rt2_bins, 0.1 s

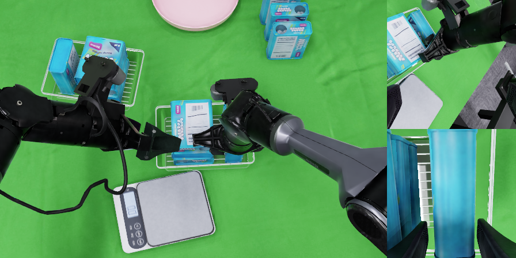R 340 -79 68, 17 -2 -99, -2 -100 1, 45. L 298 69 257, 10 -75 -65, -55 -59 59, 98. Camera 12 29 948, 38 -3 -92, -8 -100 0

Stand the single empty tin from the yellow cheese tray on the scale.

0 128 128 128 128 128 128 171 128 128 128 128 128 128 2
